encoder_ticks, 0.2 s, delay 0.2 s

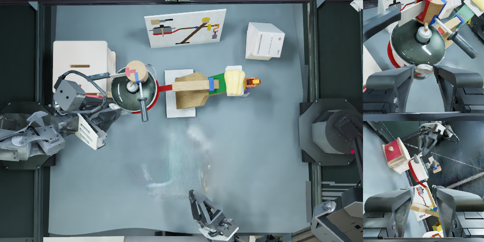R joints 47 38 5 -86 102 66, -153 -37 164, 80 59 8, 17 -36 92, 25. L joints -8 -32 52 53 39 -99, 65 158 194, 41 -66 -63, -62 -71 34, 27. Camera 0 2 848, 5 -1 -100, -1 -100 1
2583,2485,2101,1072,3210,2804,25,1957,1686,2639,2647,2489,920,27

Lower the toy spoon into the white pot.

2583,2485,2101,1072,3210,2804,26,1955,1699,2640,2653,2483,929,23
